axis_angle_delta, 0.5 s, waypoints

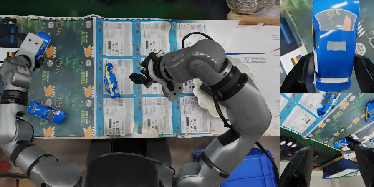R 276 -26 269, 14 45 -88, -74 64 21, 54. L 367 323 62, 47 6 -88, -42 -87 -28, 48. Camera 143 3 872, 12 -5 -99, 0 -100 5

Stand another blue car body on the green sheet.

right position: 0.0 0.0 0.0; rotation: -0.19 0.54 0.82 0.1; gripper: 5.4
left position: -5.8 1.6 -2.5; rotation: -0.42 0.50 0.76 27.8; gripper: 0.5
